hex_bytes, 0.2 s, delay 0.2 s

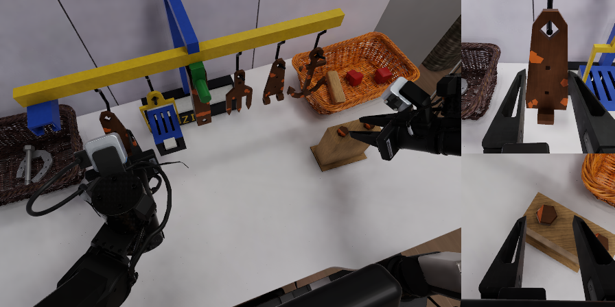R 261 496 313, -57 64 52, 68 1 74, 40. L -194 431 250, -38 16 91, 92 1 38, 37. Camera 655, 0 89 46, 100 0 0

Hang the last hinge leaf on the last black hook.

8008008008008008009367E8807857800800800FFF
